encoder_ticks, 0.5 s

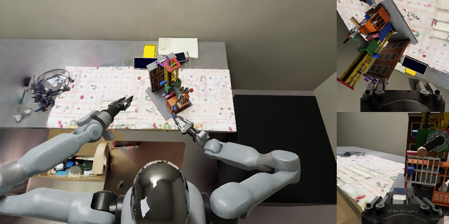R joints -5 31 -73 104 56 24 16, 504 -71 61, 74 64 -22, 66 -75 4, 28. L joints -97 -24 133 -130 38 5 18, 519 173 295, 78 -38 -49, 13 87 -47, 50. Camera -1 -19 1221, 43 -1 -90, -2 -100 0
1994,2396,1214,3230,2687,2326,2230,28,947,1774,3563,574,2480,2101,2251,50

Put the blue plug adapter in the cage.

1974,2411,1222,3221,2717,2322,2296,0,927,1811,3580,573,2492,2099,2237,50
